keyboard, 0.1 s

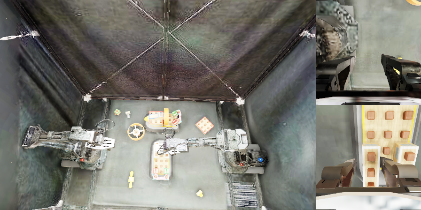R 57 1139 225, 0 100 0, -100 0 4, 45. L -307 1029 225, 1 100 -2, 100 -1 -2, 48. Camera 1228, 0 90 44, 100 0 0

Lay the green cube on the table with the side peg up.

R> d3 r11 L> d5 f3 s1 k1 q2 z5
